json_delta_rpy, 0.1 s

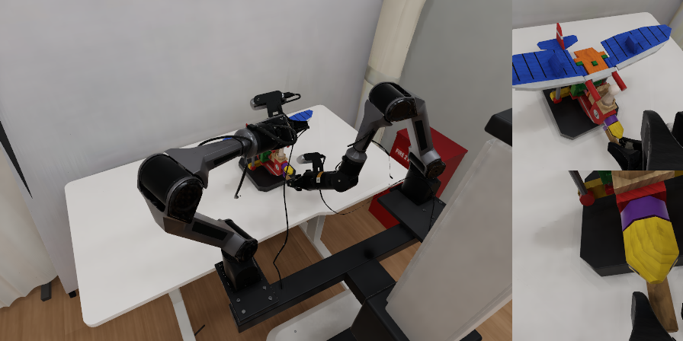R 230 -7 77, 75 27 -61, 7 -94 -33, 28. L 207 77 344, 69 -46 -55, -41 -88 22, 15. Camera -392 449 840, 66 -33 -68, -45 -89 0

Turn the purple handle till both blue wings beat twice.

{"right": {"position": {"x": 0.2, "y": -0.3, "z": -0.3}, "grip": 0.27}}
